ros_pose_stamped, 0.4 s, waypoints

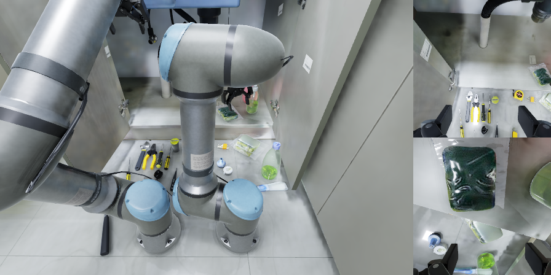R 495 -186 203, -20 -21 -96, 38 -92 12, 88. L 369 208 568, 48 2 -88, 2 -100 -1, 88. Camera -344 -41 739, 76 1 -65, 0 -100 -2
right_pose: {position: {x: 0.4950, y: -0.1859, z: 0.2034}, orientation: {x: 0.972, y: 0.187, z: -0.119, w: 0.084}}
right_gripper: {position: 0.0876}
left_pose: {position: {x: 0.3695, y: 0.2076, z: 0.5684}, orientation: {x: -0.969, y: -0.011, z: -0.245, w: 0.007}}
left_gripper: {position: 0.0876}

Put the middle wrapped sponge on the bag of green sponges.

right_pose: {position: {x: 0.4620, y: -0.2164, z: 0.2338}, orientation: {x: 0.972, y: 0.187, z: -0.119, w: 0.085}}
